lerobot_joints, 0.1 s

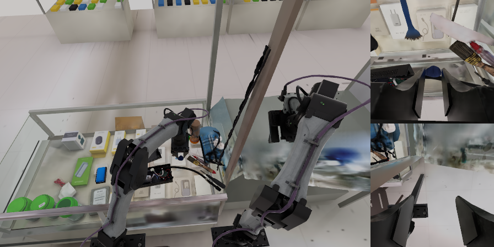R joints -37 87 112 -90 -16 -31, 238 -378 306, 49 -1 -87, -4 -100 -1, 66. L joints -37 127 109 -63 -4 -31, 347 -29 59, 16 -3 -99, -8 -100 2, 26. Camera -118 -30 861, 63 -3 -77, -8 -100 -2
{"right_j1.pos": -37.4, "right_j2.pos": 86.7, "right_j3.pos": 111.9, "right_j4.pos": -90.3, "right_j5.pos": -16.5, "right_j6.pos": -31.0, "right_grip.pos": 76, "left_j1.pos": -36.7, "left_j2.pos": 127.3, "left_j3.pos": 108.7, "left_j4.pos": -63.2, "left_j5.pos": -4.0, "left_j6.pos": -31.3, "left_grip.pos": 30}

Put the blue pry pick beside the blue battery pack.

{"right_j1.pos": -38.0, "right_j2.pos": 73.4, "right_j3.pos": 101.7, "right_j4.pos": -85.6, "right_j5.pos": -15.5, "right_j6.pos": -25.5, "right_grip.pos": 63, "left_j1.pos": -34.7, "left_j2.pos": 128.7, "left_j3.pos": 118.5, "left_j4.pos": -72.3, "left_j5.pos": -3.8, "left_j6.pos": -29.4, "left_grip.pos": 22}
